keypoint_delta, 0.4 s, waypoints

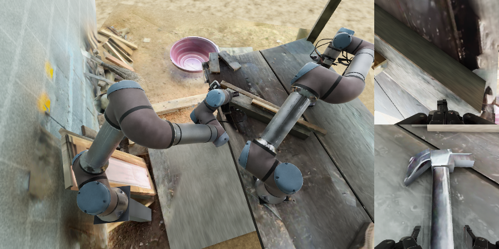R 757 993 823, -28 87 -41, -83 -1 55, 64. L 229 933 689, 40 71 58, -89 44 8, 0. Camera 1019, -2 88 47, 100 2 0

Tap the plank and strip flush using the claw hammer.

R499507500467499520534500476 L500505499500500500500500500
